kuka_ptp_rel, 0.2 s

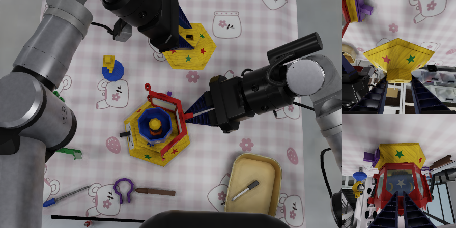R joints -40 -35 23 -85 -94 82 16, 340 -17 113, -17 75 -64, -97 -22 0, 11. L joints -89 26 -60 -28 113 78 -21, 506 -15 170, -6 -54 -84, 99 3 -9, 42. Camera 162 15 968, 21 1 -98, 3 -100 0

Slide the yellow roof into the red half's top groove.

R: GRIP(0.0)
L: PTP_REL {A1 2.01, A2 5.18, A3 -0.01, A4 -8.58, A5 0.65, A6 2.90, A7 -0.26}
L: GRIP(0.0)
